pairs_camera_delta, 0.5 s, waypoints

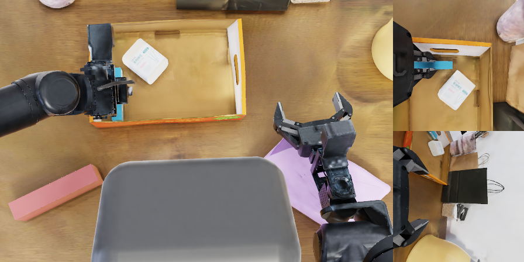R 213 -71 971, -17 -87 46, 99 -17 4, 107. L -178 -84 1098, 0 -5 100, 100 -5 0, 16. Camera 1082, 0 -21 -98

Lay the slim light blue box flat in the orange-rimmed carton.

L: position x=+1 y=+2 z=+2 rotation rx=-0.1 ry=+0.0 rz=+0.1 grip=+13
